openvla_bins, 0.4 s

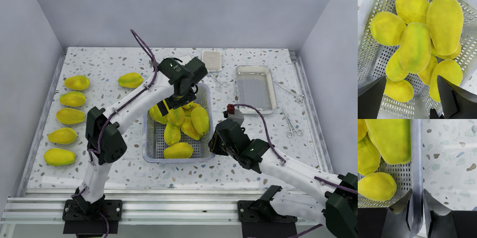R 125 88 941, -26 -23 94, 94 15 30, 14. L -14 -48 921, -17 7 98, 87 -45 19, 76. Camera 962, 0 -49 -87

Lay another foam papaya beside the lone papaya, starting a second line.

128 128 128 128 128 128 0 136 125 129 129 131 133 227
